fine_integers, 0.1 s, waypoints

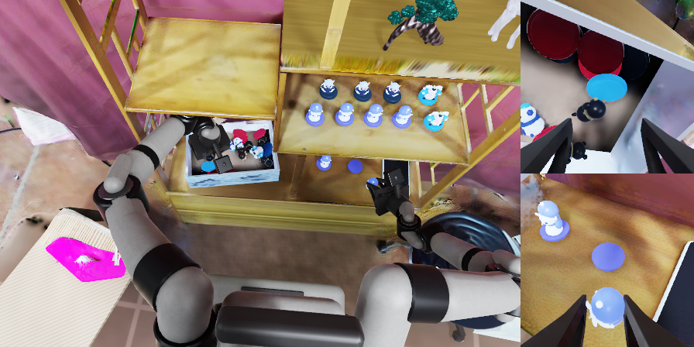R 440 -277 59, 75 43 -50, 49 -87 0, 30. L 491 213 78, -6 13 -99, -51 85 14, 56. Camera -28 40 1135, 41 1 -91, 6 -100 1
43960,-27676,5900,-24385,-6356,-14024,2960,49134,21260,7765,8241,-29972,-2189,5602

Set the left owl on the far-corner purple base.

47789,-25632,5708,-24356,-6332,-14035,2457,48621,21746,3923,8241,-29925,-2233,5650
